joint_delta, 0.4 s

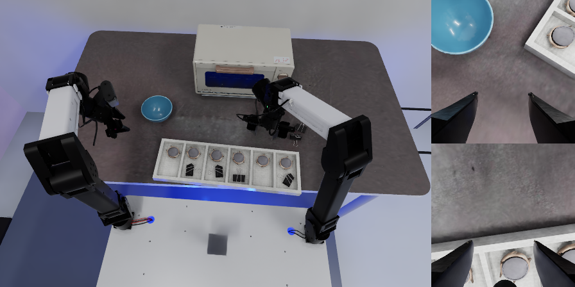R joints 28 104 83 -67 1 41, 306 -143 78, 1 0 -100, -22 -98 0, 58. L joints 22 87 71 -70 28 82, 283 333 139, 24 -41 -88, -87 -49 -1, 49. Camera -175 11 857, 49 2 -87, 6 -100 2

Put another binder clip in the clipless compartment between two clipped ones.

R279585603485486352501 L500500500500500500501
